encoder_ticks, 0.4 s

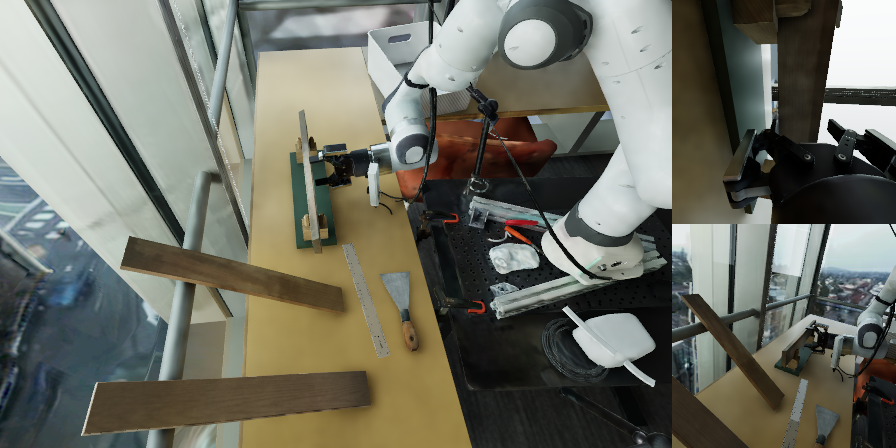R joints -24 45 -6 -119 140 108 -77, 657 -218 103, 98 16 -13, 13 3 99, 87. Camera 569 499 827, 2 -60 -80, -100 -3 0
1773,2558,1974,695,3637,3277,1172,87

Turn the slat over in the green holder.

1785,2576,1977,732,3637,3309,1199,88
